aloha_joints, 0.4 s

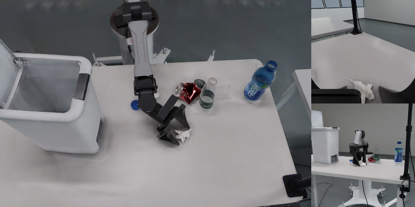R joints -12 148 102 22 -47 -16, 631 -12 11, 76 60 -27, 61 -79 -3, 74. Camera 902 -218 870, -44 16 -88, 33 94 1
[-0.205, 2.577, 1.774, 0.382, -0.826, -0.287, 0.99]

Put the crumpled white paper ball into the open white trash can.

[-0.202, 2.580, 1.777, 0.403, -0.824, -0.285, 0.99]
